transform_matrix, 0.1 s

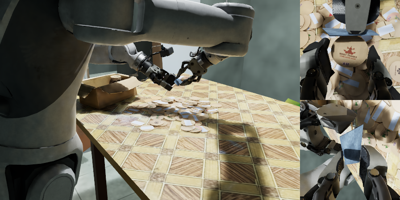R 480 -133 144, -19 72 -67, 21 -64 -74, 23. L 475 -98 118, 27 -80 -54, -95 -32 0, 50. Camera -358 -626 405, 75 57 -33, 61 -80 -1
right matrix: 0.959 0.209 -0.191 0.480 0.282 -0.636 0.719 -0.133 0.029 -0.743 -0.669 0.144; gripper: 0.023
left matrix: 0.173 -0.948 0.266 0.475 -0.512 -0.317 -0.798 -0.098 0.841 0.002 -0.540 0.118; gripper: 0.050

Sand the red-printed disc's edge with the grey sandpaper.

right matrix: 0.959 0.208 -0.193 0.478 0.282 -0.637 0.717 -0.131 0.026 -0.742 -0.670 0.141; gripper: 0.000
left matrix: 0.171 -0.949 0.266 0.475 -0.512 -0.316 -0.798 -0.098 0.842 0.000 -0.540 0.118; gripper: 0.034
